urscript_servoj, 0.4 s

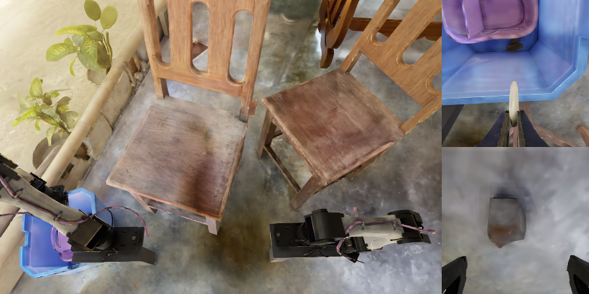R joints -89 193 89 14 1 -52, 3 -588 90, -1 -1 -100, -61 -80 1, 80. L joints 58 122 43 -8 0 -45, 146 546 397, 2 5 -100, 97 22 4, 6. Camera -134 -44 1367, 47 -1 -88, -2 -100 0
servoj([-1.5547, 3.3657, 1.5569, 0.2450, 0.0107, -0.9044]) # right
rq_move(28) # right
servoj([1.0103, 2.1227, 0.7458, -0.1369, -0.0065, -0.7855]) # left
rq_move(238) # left

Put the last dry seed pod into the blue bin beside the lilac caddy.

servoj([-1.5614, 3.3751, 1.5499, 0.2252, 0.0116, -0.9222]) # right
rq_move(26) # right
servoj([1.0196, 2.1260, 0.7361, -0.1778, -0.0152, -0.7915]) # left
rq_move(252) # left
